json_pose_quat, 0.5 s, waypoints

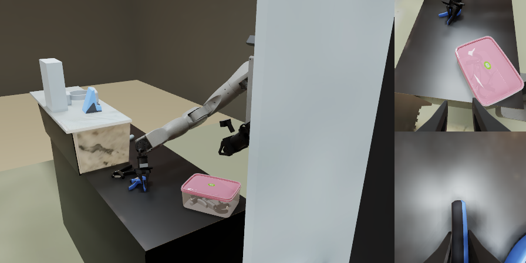R 716 -216 23, 17 51 -84, 94 -33 -1, 17. L 581 299 376, 13 -75 -64, -99 -17 0, 26. Base. Head 0 55. Camera 1365 1345 937, -50 -79 -34, -85 53 0
{"right": {"position": [0.716, -0.216, 0.023], "rotation": [0.165, -0.785, -0.553, -0.225], "gripper": 0.017}, "left": {"position": [0.581, 0.299, 0.376], "rotation": [0.273, 0.693, -0.585, 0.322], "gripper": 0.026}, "base": [0.000, 0.000, 0.000], "head": [0.000, 0.960]}

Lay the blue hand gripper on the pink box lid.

{"right": {"position": [0.710, -0.208, 0.035], "rotation": [0.167, -0.785, -0.555, -0.217], "gripper": 0.000}, "left": {"position": [0.582, 0.299, 0.376]}, "head": [0.000, 0.963]}
